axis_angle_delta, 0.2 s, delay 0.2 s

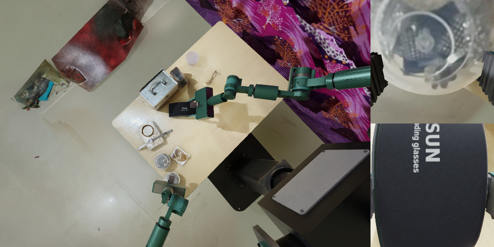R 484 62 44, 33 43 -84, 79 -62 0, 79. L 237 406 26, 0 -1 -100, -77 -64 0, 65. Camera 325 233 1142, 10 -8 -99, -64 -77 0

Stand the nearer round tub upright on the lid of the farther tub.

right position: 0.0 0.1 -0.3; rotation: 0.99 0.04 0.14 0.5; gripper: 3.8
left rotation: 0.32 -0.68 0.66 0.1; gripper: 6.1
